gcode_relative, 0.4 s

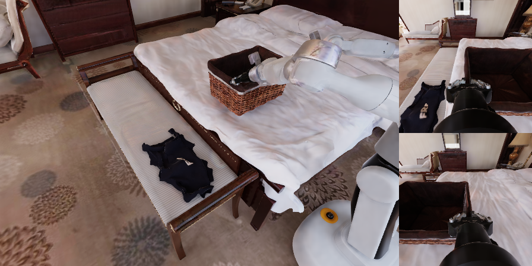R 753 -139 258, 78 5 -63, 4 -100 -2, 15. L 752 261 250, 78 3 -62, 5 -100 1, 14. Camera 11 915 884, 58 -36 -73, -53 -85 0

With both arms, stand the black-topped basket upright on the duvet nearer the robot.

T1 G91 G1 X-53.5 Y-25.5 Z0.0 A0.0 B0.0 C0.0 S0.0
T2 G91 G1 X-54.2 Y-24.9 Z-0.7 A0.0 B-0.1 C0.0 S0.0
